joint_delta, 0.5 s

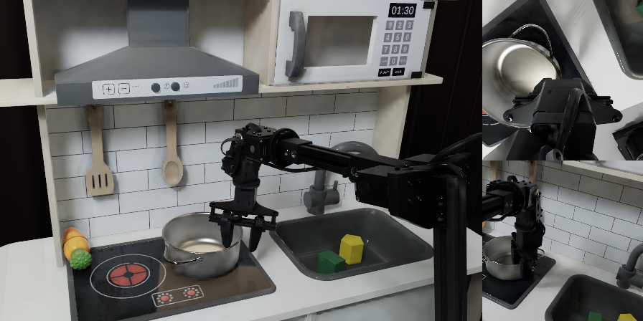R joints 10 13 -5 1 80 43, 351 61 49, 3 3 -100, -55 -83 -4, 27. Camera -199 326 419, 84 -40 -37, -41 -91 4

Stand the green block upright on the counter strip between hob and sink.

R492503430494579503501
